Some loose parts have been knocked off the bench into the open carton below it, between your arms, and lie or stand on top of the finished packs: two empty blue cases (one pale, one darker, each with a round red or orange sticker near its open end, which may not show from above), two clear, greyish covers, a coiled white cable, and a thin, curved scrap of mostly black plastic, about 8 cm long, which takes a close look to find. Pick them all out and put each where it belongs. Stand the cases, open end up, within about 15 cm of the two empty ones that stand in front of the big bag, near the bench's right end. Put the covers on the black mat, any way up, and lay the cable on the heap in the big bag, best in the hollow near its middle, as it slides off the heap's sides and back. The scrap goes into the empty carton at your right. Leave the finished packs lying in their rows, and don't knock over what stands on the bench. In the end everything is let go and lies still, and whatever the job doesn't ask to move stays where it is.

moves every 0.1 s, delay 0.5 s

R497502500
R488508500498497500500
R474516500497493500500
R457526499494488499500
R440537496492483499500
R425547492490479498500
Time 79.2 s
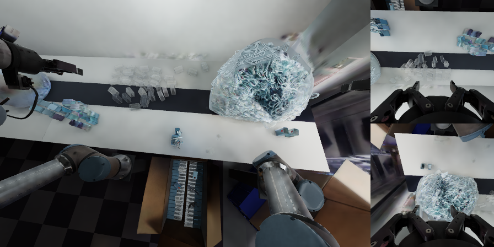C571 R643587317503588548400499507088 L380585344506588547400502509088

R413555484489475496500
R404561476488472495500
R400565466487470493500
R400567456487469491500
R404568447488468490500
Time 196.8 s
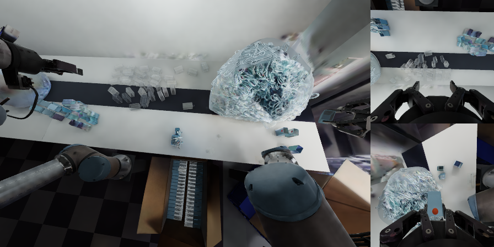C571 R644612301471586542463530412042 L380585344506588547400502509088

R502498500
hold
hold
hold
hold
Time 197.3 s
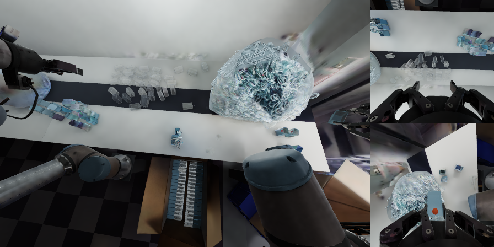C571 R649609299474585546460534415042 L380585344506588547400502509088

hold
R503502500500500501490
R512509499499500504490
R524520499498499508490
R538535497496499513490
R550550495495498518490
R558567493495497523490
R561582489495496527490
R559595486496496530490
R552605483497496532490
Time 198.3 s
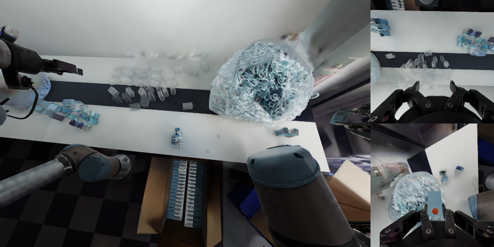C571 R652610299472584546459533415042 L380585344506588547400502509088

R542610480498496532490
R530610479500496531490
R518604479501496530490
R508593480501497527490
R500578483501498522490
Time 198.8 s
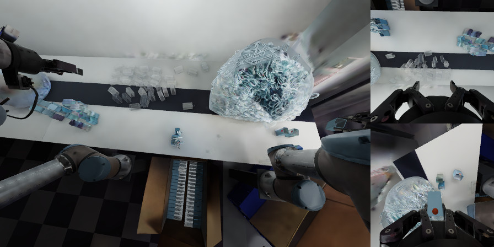C571 R669629297452578541456519412042 L380585344506588547400502509088

R497558487501498517490
R496538492501499511490
R496523495501499507490
R497512497500500504490
R497506498
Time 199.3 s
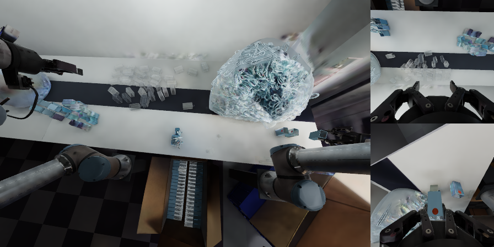C571 R679660291429559538456505410042 L380585344506588547400502509088

R498503499
R498502499
R498501500
R499501500
hold
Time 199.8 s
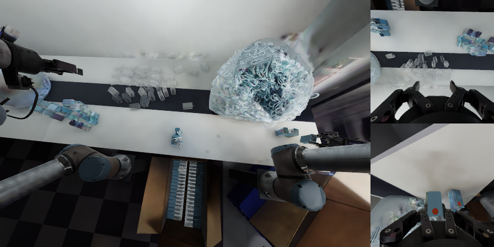C571 R678672289422550538456500410042 L380585344506588547400502509088

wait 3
R500506500
R500511500501499499490
R500516500
R500515500
R500513500
R500509500500500500525
R500506500500500500525
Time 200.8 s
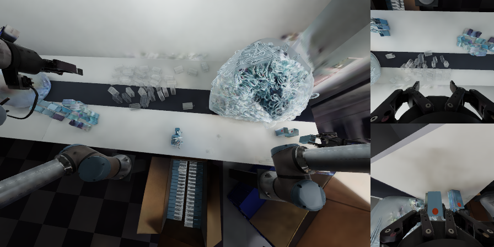C571 R678673289422550538456499410042 L380585344506588547400502509088

R500504500500500500525
R500502500500500500525
R500501500500500500525
R499500500500500500510
R502495499
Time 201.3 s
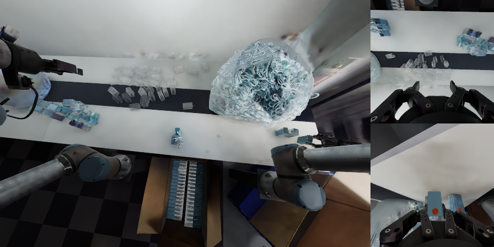C571 R678677288422550538457500410042 L380585344506588547400502509088

R505490497
R508485496
R510483496
R511481495
R512480495
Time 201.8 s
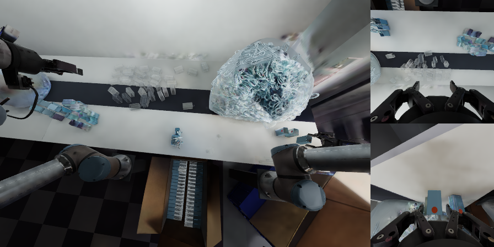C571 R678677288422550538457500410067 L380585344506588547400502509088

R512479494
R511480495
R508485496
R506490498
R504494499
